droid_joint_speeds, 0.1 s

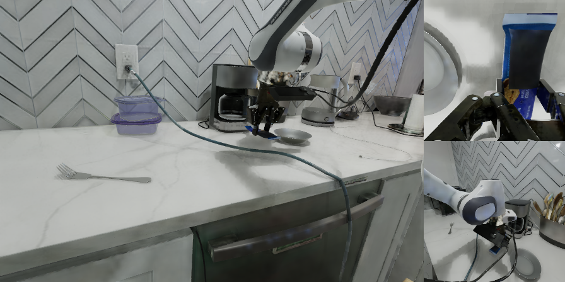R joints -49 16 29 -115 -7 140 -10, 601 -229 42, 18 -3 -98, 12 99 -1, 43. Camera 50 328 251, 79 -52 -31, -53 -84 6

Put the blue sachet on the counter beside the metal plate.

[0.03, 0.09, -0.04, -0.02, -0.06, 0.10, 0.03, 0.97]
